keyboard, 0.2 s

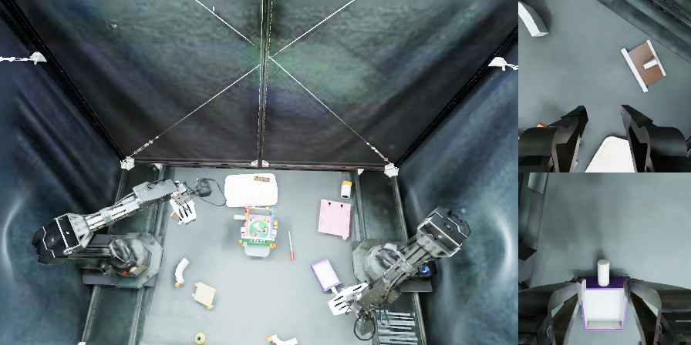R 314 1198 98, -7 98 16, -91 0 -41, 40. L -246 1074 364, 3 100 1, -49 1 87, 33. Camera 1254, 2 90 44, 100 -2 0

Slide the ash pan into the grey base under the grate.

-
